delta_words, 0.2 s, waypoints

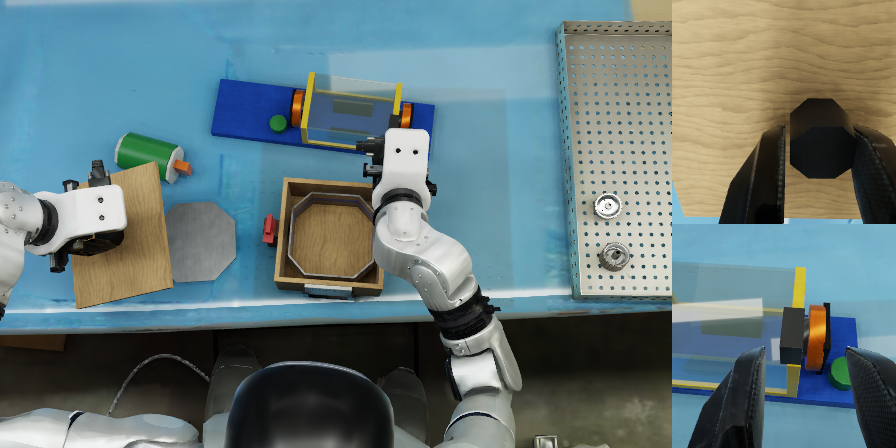R 78 847 314, 2 49 87, 100 1 -3, 35. L -273 826 189, 35 93 10, 17 4 -98, 26. Camera 955, 0 97 24, 100 0 0

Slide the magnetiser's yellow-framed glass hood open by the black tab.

R left 5 down 7 away 13 tipaway 1 ccw 1 tipright 1 open 1 L left 40 down 23 near 6 tipnear 2 cw 1 tipleft 7 close 26
